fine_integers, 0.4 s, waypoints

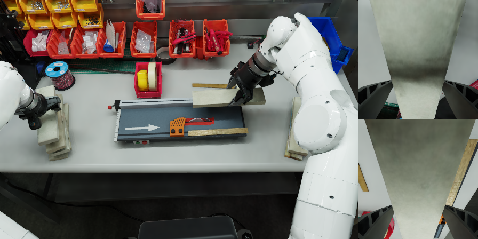R 575 -168 142, 6 45 -89, -100 3 -5, 61. L 574 455 124, 39 10 -91, -25 97 0, 60. Camera -19 0 874, 57 0 -82, -5 -100 -4
57538,-16813,14193,-19233,19618,4032,6141,57386,45453,12448,-3457,27057,776,6024

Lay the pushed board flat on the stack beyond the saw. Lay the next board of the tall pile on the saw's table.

56008,-23363,14257,-13742,23209,2906,2090,56671,35700,12441,-9441,25750,2058,1950
